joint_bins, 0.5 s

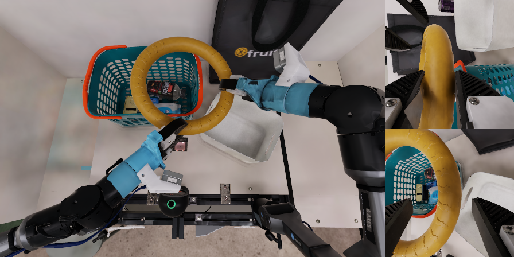R joints 7 75 -82 29 66 14, 326 -135 292, 49 51 -71, 1 -81 -58, 77. L joints -69 59 -46 60 28 24, 228 10 275, 70 -62 -35, -27 23 -94, 37. Camera 110 -25 692, 27 1 -96, 1 -100 0

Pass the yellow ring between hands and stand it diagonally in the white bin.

140 143 133 125 109 131 197 129 127 130 130 125 127 0
